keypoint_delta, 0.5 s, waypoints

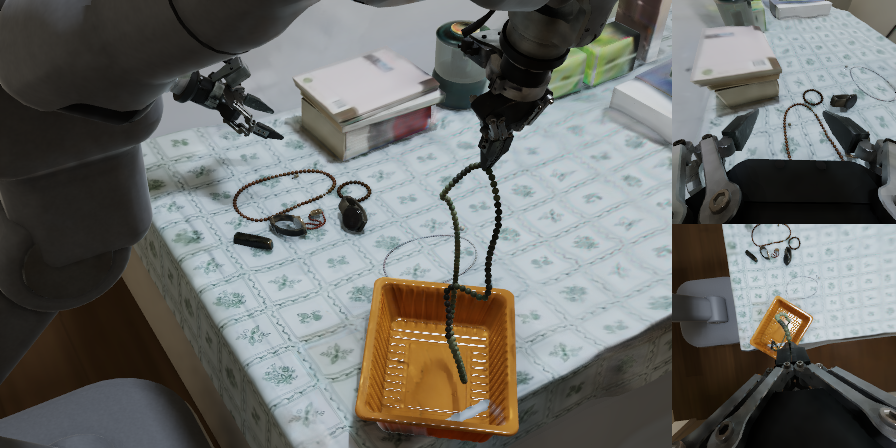R 178 567 806, -11 96 24, 87 -3 49, 5. L -105 834 1305, 79 57 20, 25 0 -97, 88. Camera 957, 0 63 77, 100 0 0

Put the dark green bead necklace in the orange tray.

R492698488501500500492501495
